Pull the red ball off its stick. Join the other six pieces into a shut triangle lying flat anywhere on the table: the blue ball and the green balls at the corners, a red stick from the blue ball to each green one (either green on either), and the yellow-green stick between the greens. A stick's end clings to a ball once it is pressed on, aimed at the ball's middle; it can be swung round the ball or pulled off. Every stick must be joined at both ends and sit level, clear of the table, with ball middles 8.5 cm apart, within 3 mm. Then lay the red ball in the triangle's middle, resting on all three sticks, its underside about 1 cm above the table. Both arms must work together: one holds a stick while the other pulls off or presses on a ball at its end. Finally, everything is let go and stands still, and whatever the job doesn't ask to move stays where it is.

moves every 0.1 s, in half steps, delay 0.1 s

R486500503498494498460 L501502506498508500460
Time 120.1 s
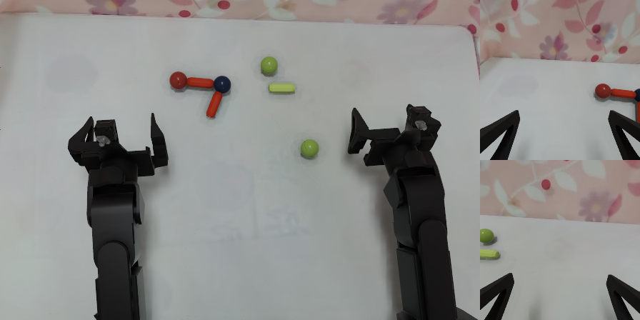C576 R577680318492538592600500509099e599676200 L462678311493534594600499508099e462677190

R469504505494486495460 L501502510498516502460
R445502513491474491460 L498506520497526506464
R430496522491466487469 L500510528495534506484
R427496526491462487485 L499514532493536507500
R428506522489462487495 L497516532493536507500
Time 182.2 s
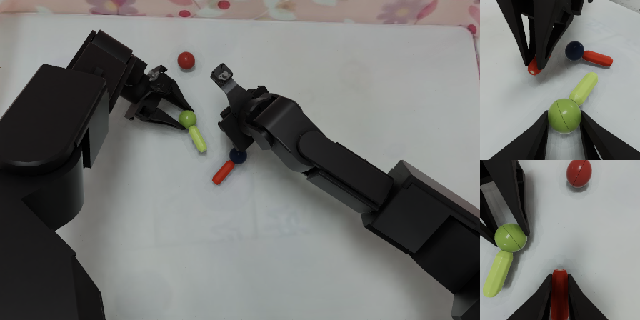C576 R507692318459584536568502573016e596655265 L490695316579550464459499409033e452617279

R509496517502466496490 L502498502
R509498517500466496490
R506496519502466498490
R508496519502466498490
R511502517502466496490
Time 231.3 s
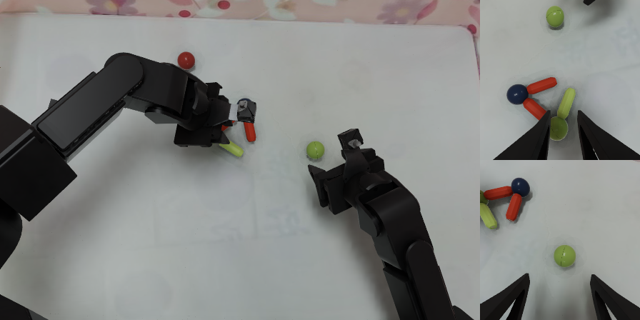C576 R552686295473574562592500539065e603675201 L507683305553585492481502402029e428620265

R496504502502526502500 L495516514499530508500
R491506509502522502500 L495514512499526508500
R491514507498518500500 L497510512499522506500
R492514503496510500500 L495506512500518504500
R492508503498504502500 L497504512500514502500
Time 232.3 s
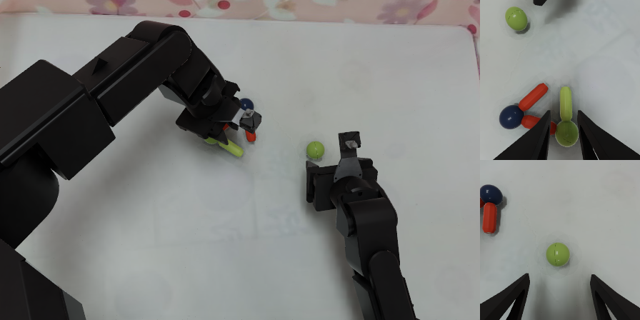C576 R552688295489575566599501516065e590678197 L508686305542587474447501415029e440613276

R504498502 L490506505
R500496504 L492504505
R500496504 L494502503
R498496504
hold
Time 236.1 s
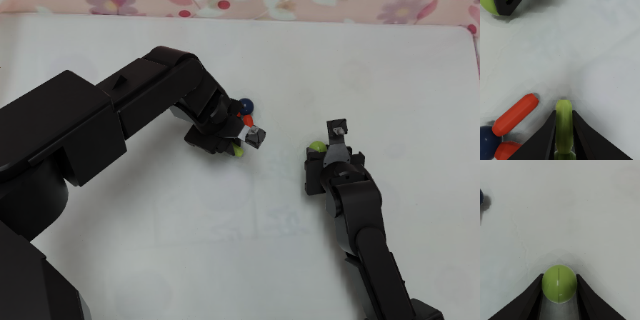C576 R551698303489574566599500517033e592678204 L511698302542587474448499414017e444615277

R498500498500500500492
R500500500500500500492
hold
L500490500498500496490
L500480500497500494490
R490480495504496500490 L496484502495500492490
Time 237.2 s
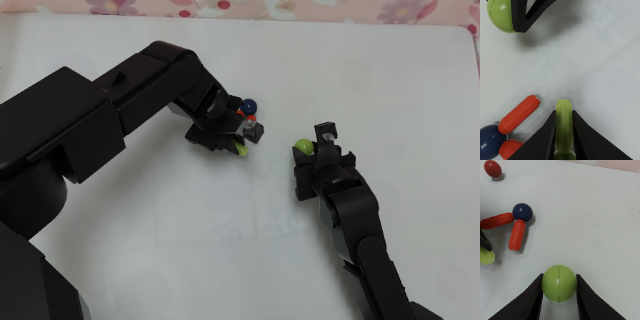C576 R540688301475565572595502531033e592678203 L513695302549581470448500415017e444614277

R435546458514470503490 L490504503e498490502
R442560477510474501490 L490504503e500490504
R466554495504484496490 L488502501
R480538502498492496490 L494502501
R491512511
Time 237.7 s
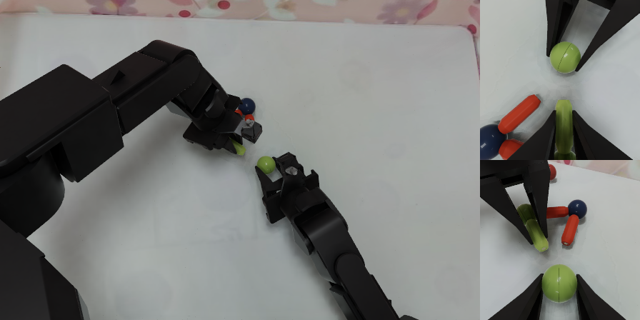C576 R525695295458555573587501549033e594677200 L512695302548582470448500415017e444613278

R495500512
R496500502
hold
hold
hold
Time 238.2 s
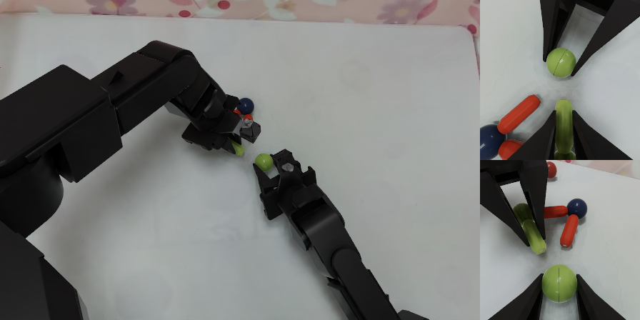C576 R524695297458555573587500549033e593677202 L512695302549582470448500415017e444613278

hold
hold
hold
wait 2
R498506504
R493510505
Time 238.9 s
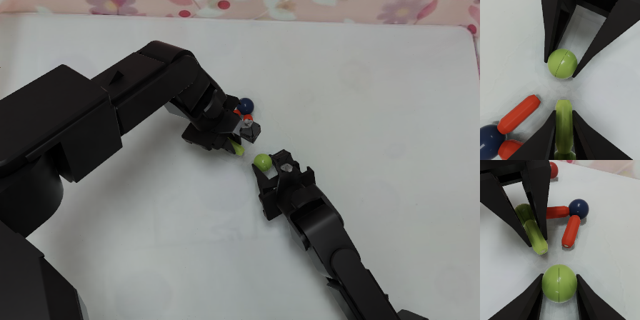C576 R524695296458555573587500550033e593677202 L512695302549582470448500415017e444613278

R489512507
R488508505
R485502507
R485500507
R488500505
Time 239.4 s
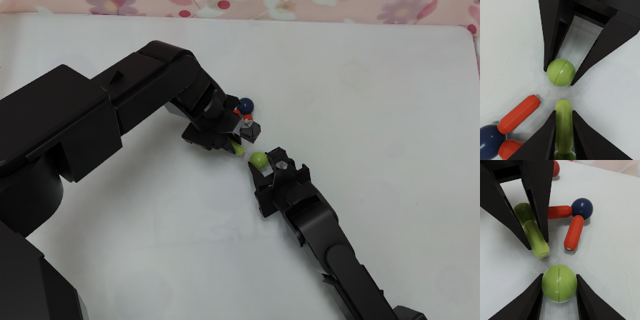C576 R522697298458555572586500550033e592678204 L512695302549582470448500415017e444613278

R492500501
R496500500
hold
hold
hold
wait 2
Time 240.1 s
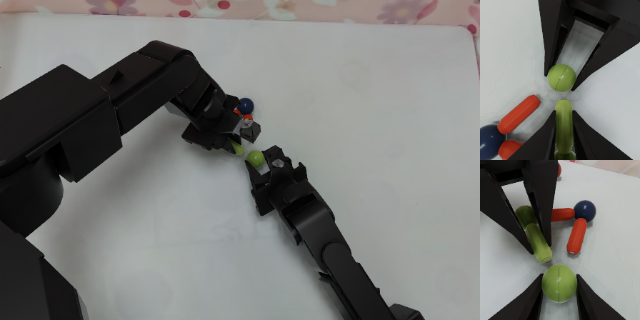C576 R521697299458555572586500550033e591678204 L512695302549582470448500415017e444613278

hold
R498498500
R496498498
R492498501
R488500505
R488498505
R485498507
R483498507 L502498496
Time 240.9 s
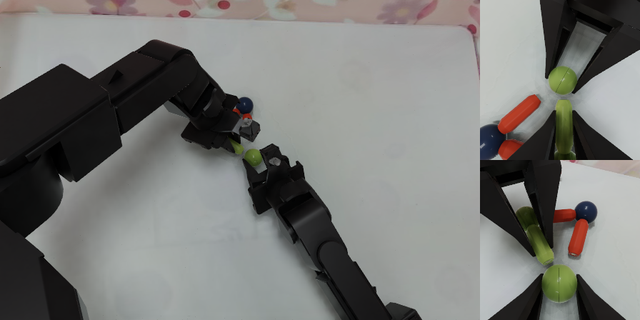C576 R519697299458555573587500549033e589678205 L511695303549582471449500414017e444613278

R483498507e500500520 L502498496
R488498503e505500516 L505500494
R492500501 L507500495
L508500495
L506500497
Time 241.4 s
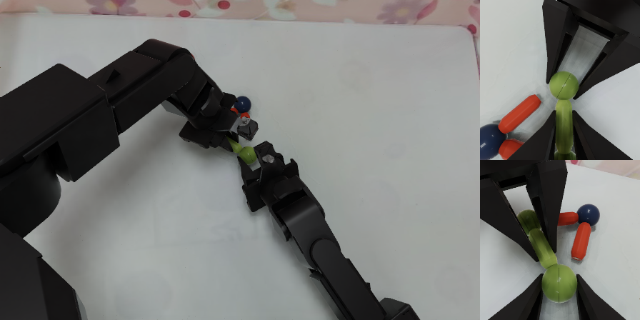C576 R517697300459555573587500549033e588678207 L510695303549582471449500414017e443613277

L506500497
L506500497
L506498497
L506498497
L506498497
L506498497
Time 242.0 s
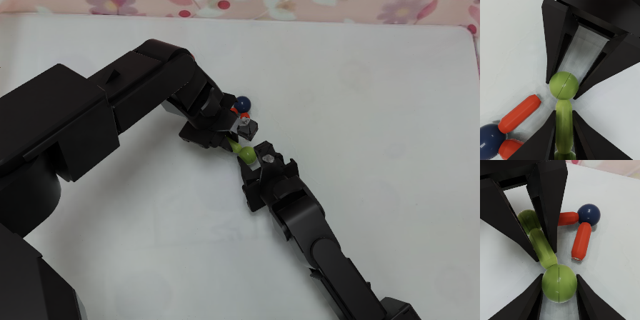C576 R517697300458555573587500550033e589678208 L510695303548583471449500414017e444613278

L506498497
L506498497
L506498497
L504498496
L504498496500502500514
L504498496500502500513
L504500498500500500511
R506500501 L481506512502494504500
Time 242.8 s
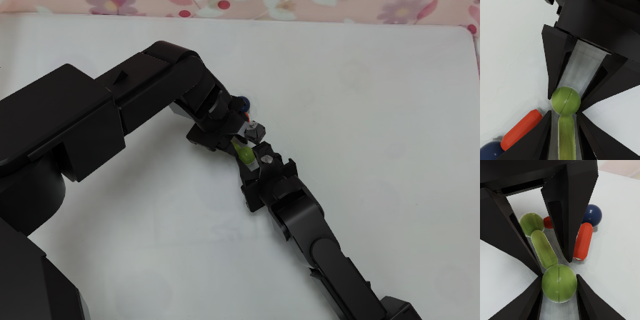C576 R516697300457555572586500551033e589678208 L514694301549582469446501416028e445613278

R504498500 L475508510500494504500
R504498500 L477508510500494504500
R504498500 L471494513
L468480517
L474460524502502500500
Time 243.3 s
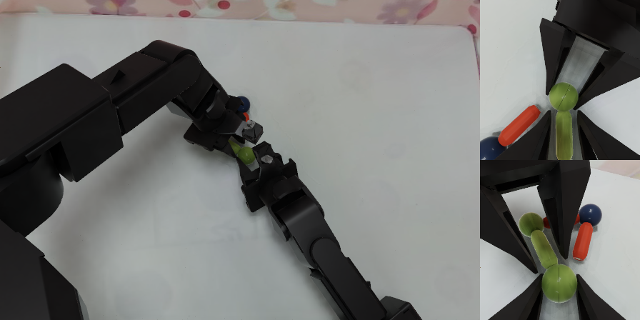C576 R516697300458555572586500551033e589678208 L511694302548582469447499415029e445612278

L481442534504510500500
L496454542510524505500
L515472539510534505500
L536486527505540507500
L536488529507540507500
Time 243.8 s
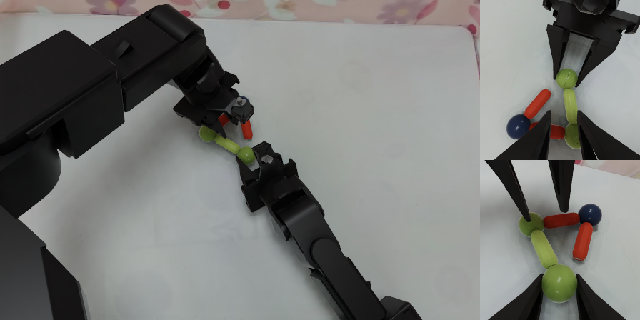C576 R516697300458555572586500551033e589678208 L510685308543583463433501426029e450602282

L523484538509538509500
L514486541509536509500
L517490538509536509500
L519494532509538509500
L512504521509534509500
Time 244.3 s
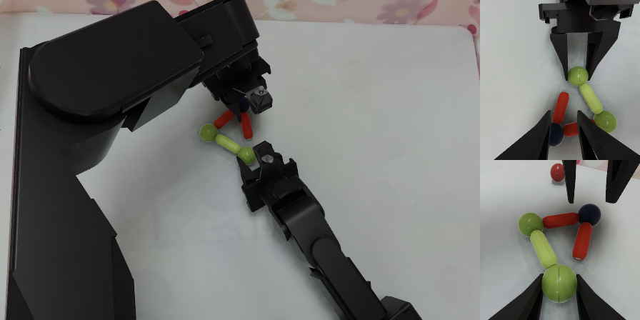C576 R517697300458555572586500550033e589678208 L516683314525585455411502454029e471594288

L505512512509530507500
L500516504508526505500e510518499
L498518502506522505500e502524498
L517516487498510496500
L505514492500508500500
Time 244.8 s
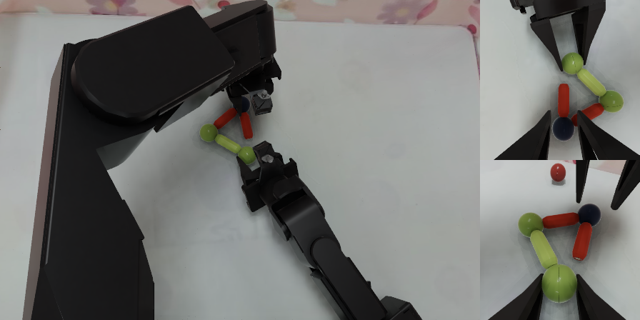C576 R517697300458555572586500550033e589678208 L516686316510589456403500476029e478594288

L504502500
L504500502
L506498501
L506498503
L506498503
L504498502
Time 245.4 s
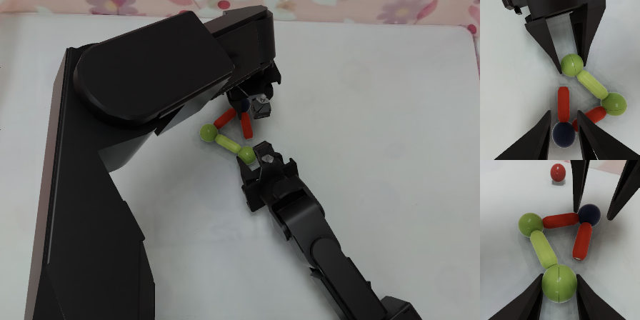C576 R517697300458555572586500550033e589678208 L517687315510589455402500478029e478596288

L504498502
hold
hold
L498518496498498500500
L499530492496498500500
L499536488494498499500
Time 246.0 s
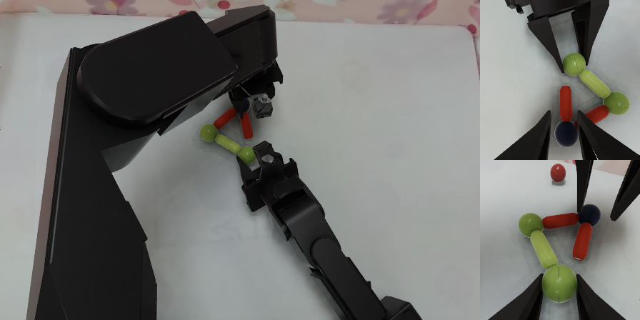C576 R517697300458555572586500550033e589678208 L517687316510589455402500479029e479596288

L499534484
L497526490e494530495
L497522492e490528495
L507516487494496495500
L499514490
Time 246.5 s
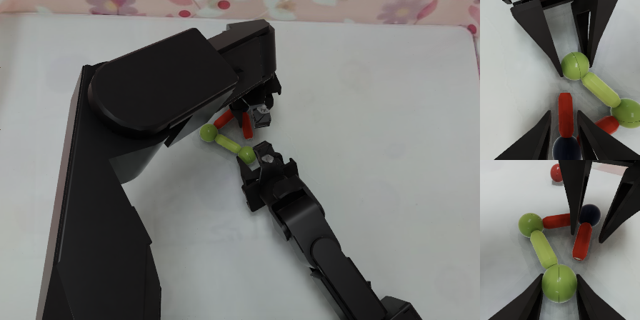C576 R517697300458555572586500550033e589678208 L518694313509588454402499480029e480602287

L496512496
L497516492
L497518490
L499512492
L498506496
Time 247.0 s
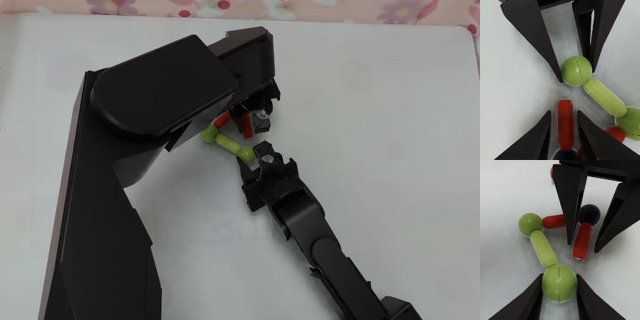C576 R517697300458555572586500550033e589678208 L518696312509588453402499479029e480604287

L496502500
L496502500
hold
hold
hold
L498504498
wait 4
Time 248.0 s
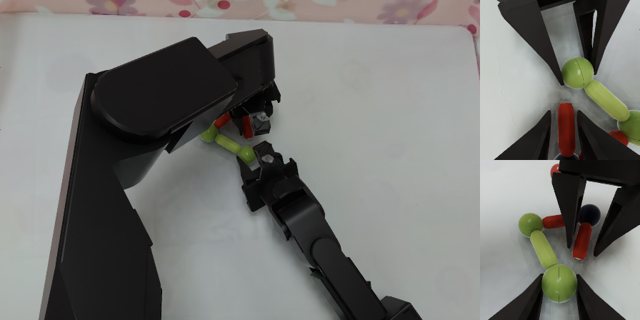C576 R517697300458555572586500550033e589678208 L518697311510588453402499479029e480605287

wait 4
L500500500500500500492
L500500500500500500492
L500500500500500500484
L500500500500500500487
L500500500500500500489
L500500500500500500489
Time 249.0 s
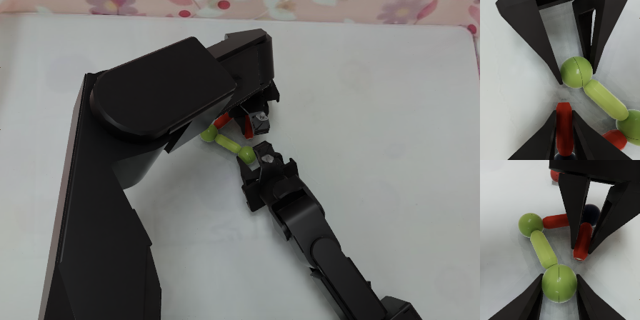C576 R517697300458555572586500550033e589678208 L518697311510588453402499479017e480605287

L500500500500500500493
L500500500500500500493
L500500500500500500493
hold
R500498498 L500494500
